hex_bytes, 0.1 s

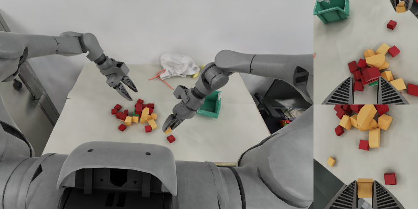R 73 702 487, -44 89 -9, 81 44 40, 31. L -107 670 679, 51 86 -1, -35 20 -92, 51. Camera 821, 2 74 67, 100 -3 0

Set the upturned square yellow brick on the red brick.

7F38238177B37DE7EEFFF7C67C780A7E57A782691E
